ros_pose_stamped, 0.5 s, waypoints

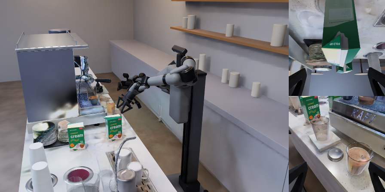R 371 -351 169, 62 73 -28, 76 -65 0, 89. L 500 117 204, 64 5 -76, -9 100 -1, 89. Base. Camera 835 1671 873, -29 -89 -34, -95 31 0
right_pose: {position: {x: 0.3715, y: -0.3509, z: 0.1689}, orientation: {x: -0.725, y: -0.336, z: -0.545, w: 0.255}}
right_gripper: {position: 0.0891}
left_pose: {position: {x: 0.5005, y: 0.1171, z: 0.2039}, orientation: {x: -0.043, y: 0.938, z: 0.010, w: 0.344}}
left_gripper: {position: 0.0891}
base: {forward: 0.0000, left: 0.0000, turn_left: 0.000}

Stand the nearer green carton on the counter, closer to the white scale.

right_pose: {position: {x: 0.3715, y: -0.3508, z: 0.1692}, orientation: {x: -0.728, y: -0.329, z: -0.544, w: 0.256}}
right_gripper: {position: 0.0897}
left_pose: {position: {x: 0.4904, y: 0.1182, z: 0.2345}, orientation: {x: -0.045, y: 0.936, z: 0.015, w: 0.349}}
left_gripper: {position: 0.0896}
base: {forward: 0.0000, left: 0.0000, turn_left: 0.001}
